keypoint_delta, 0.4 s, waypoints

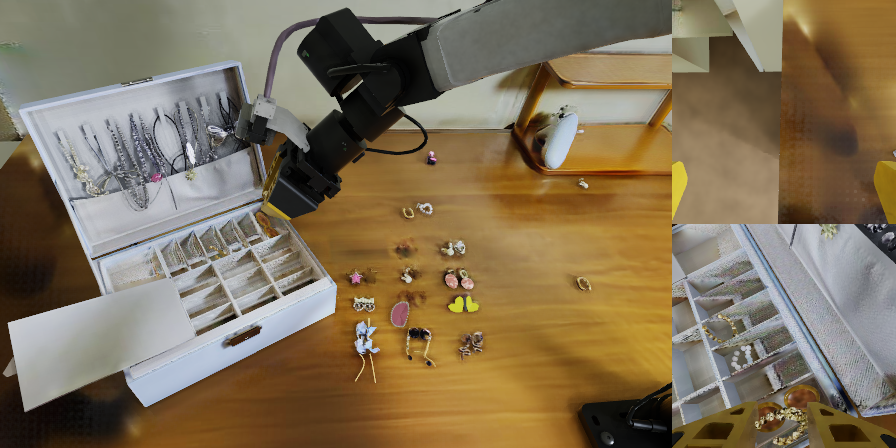R -64 365 397, -70 70 -15, -9 12 99, 24. L -494 149 346, -3 89 46, 100 -1 9, 94. Camera 453, 3 71 70, 100 -4 0

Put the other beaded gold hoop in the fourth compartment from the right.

R467492483482470494477459445 L500500500500500500500500500
